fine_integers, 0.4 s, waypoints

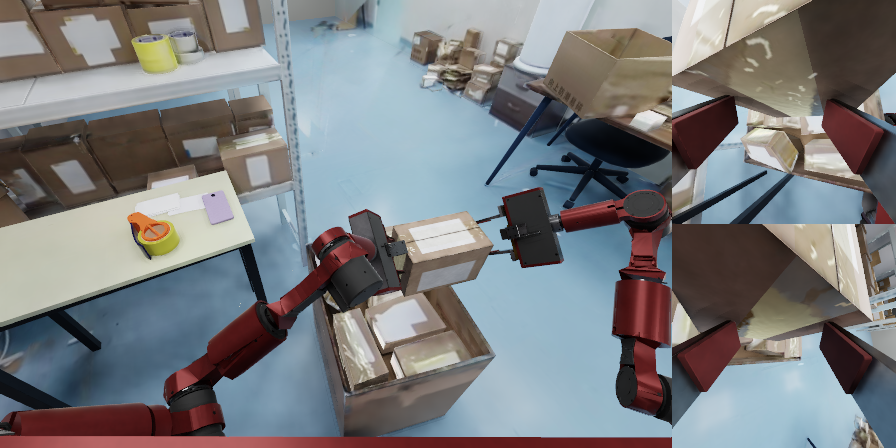R 610 -344 155, 31 72 -63, 76 21 61, 69. L 556 -128 151, 50 -48 -72, -86 -23 -45, 69. Base. Head 0 45. Camera 93 -1 717, 71 0 -71, 0 -100 0
60991,-34430,15526,-13935,-23548,-12981,6856,55584,-12843,15126,21565,-19314,11660,6892,0,0,0,-2,7823

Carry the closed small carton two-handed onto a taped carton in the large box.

60643,-34797,108,-13722,-23884,-13891,6914,55271,-13194,-308,21377,-19751,12549,6916,-8,18,-2,-2,7804
